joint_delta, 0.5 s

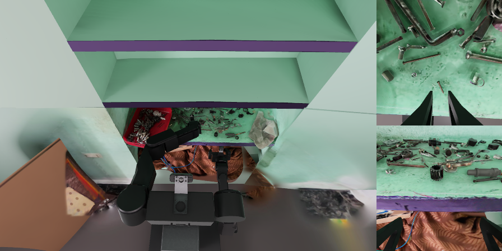R joints 4 6 0 -106 -6 -1 32, 444 -230 12, 94 1 -34, 1 -100 0, 99. L joints 69 5 -84 53 84 64 -61, 558 -56 24, 21 0 -98, 10 -99 3, 20. Camera -166 -35 1258, 54 1 -84, 1 -100 0

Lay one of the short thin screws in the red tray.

R500500500500500500500501 L497507505482500501506501
